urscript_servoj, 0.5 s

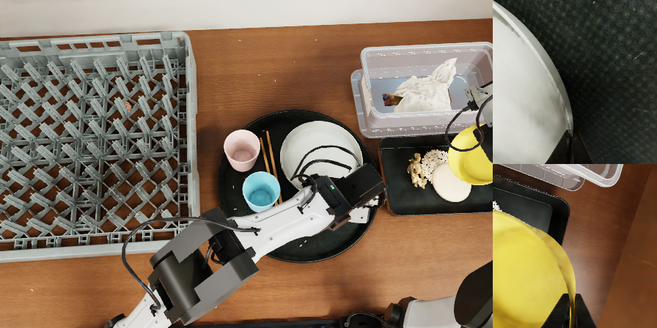R joints -26 92 79 -50 20 -49, 327 -470 193, 25 -49 -83, 24 -80 55, 5. L joints -61 125 90 -39 -19 44, 280 -135 33, 41 -7 -91, -89 19 -41, 2. Camera 28 28 885, 37 -1 -93, -5 -100 0
servoj([-0.4502, 1.6085, 1.3838, -0.8654, 0.3473, -0.8593]) # right
rq_move(242) # right
servoj([-1.0573, 2.1857, 1.5757, -0.6863, -0.3355, 0.7622]) # left
rq_move(248) # left

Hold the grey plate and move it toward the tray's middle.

servoj([-0.3896, 1.6823, 1.5064, -1.0515, 0.0900, -0.6737]) # right
rq_move(255) # right
rq_move(255) # left
